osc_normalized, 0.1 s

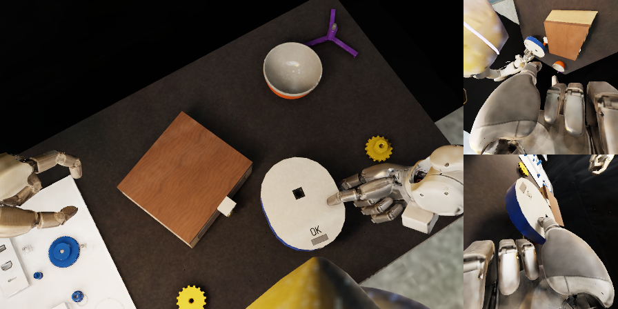R 279 -223 82, 13 96 -25, -10 26 96, 32, tips -44 -73 196, -42 -116 199, -22 -78 99, -2 -81 93, 16 -87 81. L 465 159 298, -30 -51 -81, 87 -50 -1, 40, tips -46 72 192, -45 126 198, -20 79 100, 0 81 94, 18 85 83. Camera 222 31 955, 26 -15 -95, -50 -86 0

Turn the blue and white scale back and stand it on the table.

[-0.002, 0.003, -0.005, 0.000, 0.000, 0.000, 1.00, 0.000, 0.000, 0.000, 0.000, 0.000, 0.000, 0.000, 0.000, 0.000, 0.000, 0.000, 0.000, 0.000, 0.000, 0.000, 0.000, 0.000, 0.000, 0.000, 0.000, 0.000, 0.17, 0.000, 0.000, 0.000, 0.000, 0.000, 0.000, 0.000, 0.000, 0.000, 0.000, 0.000, 0.000, 0.000, 0.000, 0.000]
